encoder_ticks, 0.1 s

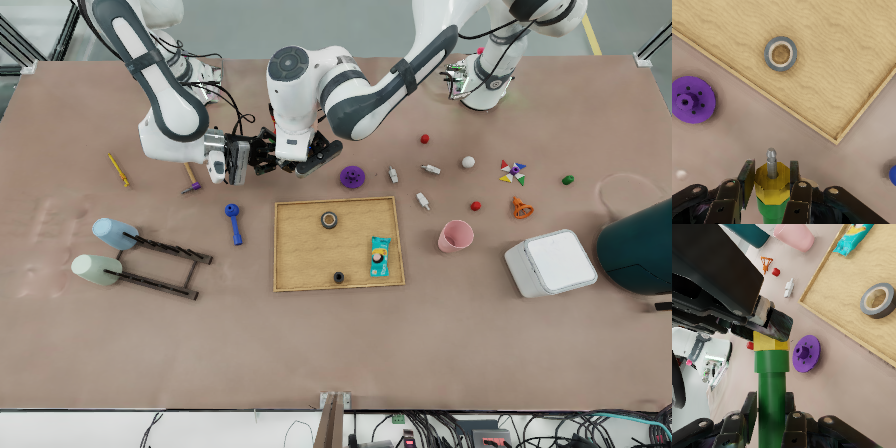R joints 8 6 21 -142 88 124 -81, 344 -122 168, -19 86 -48, 54 -32 -78, 24. L joints -37 37 -27 -82 15 117 -103, 392 -77 187, -4 -6 -100, 62 -78 2, 30. Camera 829 28 933, -34 -2 -94, 0 100 -2
2142,2117,2284,429,3048,3462,1126,24,1630,2467,1740,1110,2222,3384,873,30

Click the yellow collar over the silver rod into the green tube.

2142,2117,2285,430,3051,3460,1128,0,1629,2466,1740,1114,2223,3375,879,42
